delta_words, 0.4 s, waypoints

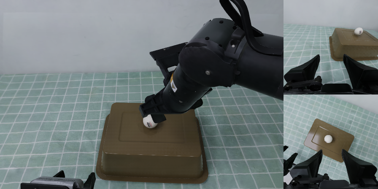R 50 345 275, -13 94 33, 92 -1 40, 55. L -155 451 171, 17 44 88, 98 -13 -12, 69. Camera 547, -1 73 68, 100 2 0

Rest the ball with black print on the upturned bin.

done
